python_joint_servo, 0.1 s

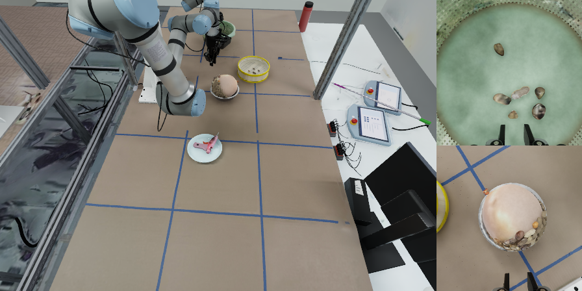R joints 22 -37 107 -119 105 105, 322 8 211, 0 0 -100, -51 -86 0, 27. L joints -31 -64 -111 -138 -111 -87, 255 581 46, 0 -1 -100, 33 -94 1, 28. Camera 422 -1139 995, -3 58 -82, 100 6 0
right.servo_j([0.386, -0.643, 1.869, -2.076, 1.827, 1.829])
right.gripper.move(0.027)
left.servo_j([-0.547, -1.119, -1.931, -2.405, -1.939, -1.520])
left.gripper.move(0.028)

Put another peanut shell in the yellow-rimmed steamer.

right.gripper.move(0.028)
left.servo_j([-0.549, -1.127, -1.918, -2.409, -1.941, -1.443])
